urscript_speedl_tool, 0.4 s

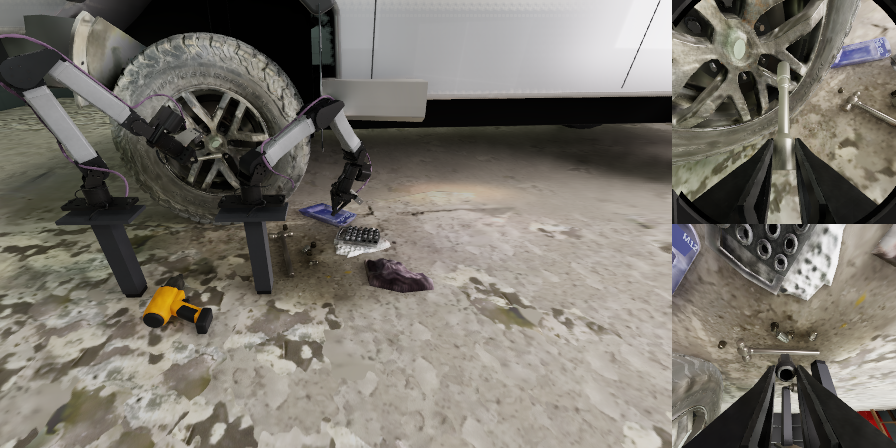R -1 601 1133, -34 93 -13, 37 0 -93, 21. L -532 381 1111, 17 64 75, 83 32 -46, 22. Camera 789, 0 51 86, 100 0 0

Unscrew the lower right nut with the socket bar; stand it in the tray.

speedl(in_tool([0.127, 0.043, 0.021, -0.02, 0.42, -0.17]), a=5) # right
rq_move(255) # right
speedl(in_tool([0.057, -0.043, -0.026, 0.37, -0.29, -0.04]), a=5) # left
rq_move(255) # left
